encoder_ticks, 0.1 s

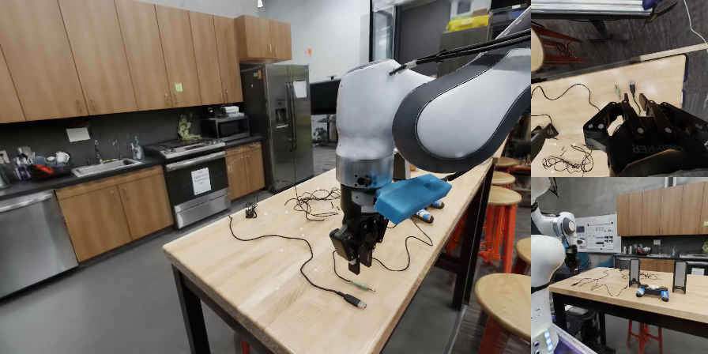R joints 26 -22 7 -157 1 136 33, 318 200 89, 1 -2 -100, 1 100 -2, 30. Camera 62 558 399, 80 -52 -30, -56 -82 -8
2349,1792,2124,258,2062,3596,2419,30

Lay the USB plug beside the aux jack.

2357,1789,2116,280,2078,3573,2405,30
